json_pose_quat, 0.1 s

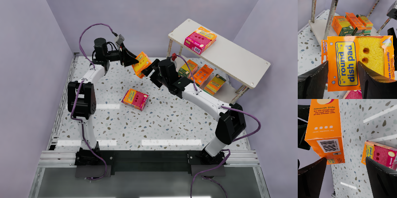R 394 22 245, 76 42 -49, -13 -64 -76, 71. L 498 91 256, 24 -97 -4, -90 -24 37, 54. Camera -139 44 962, 47 -3 -88, -1 -100 3
{"right": {"position": [0.394, 0.022, 0.245], "rotation": [0.353, -0.831, 0.233, -0.361], "gripper": 0.071}, "left": {"position": [0.498, 0.091, 0.256], "rotation": [0.521, 0.642, -0.330, 0.455], "gripper": 0.054}}

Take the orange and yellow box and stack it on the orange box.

{"right": {"position": [0.402, 0.029, 0.267], "rotation": [0.382, -0.808, 0.236, -0.381], "gripper": 0.072}, "left": {"position": [0.494, 0.086, 0.254], "rotation": [0.530, 0.637, -0.338, 0.446], "gripper": 0.050}}
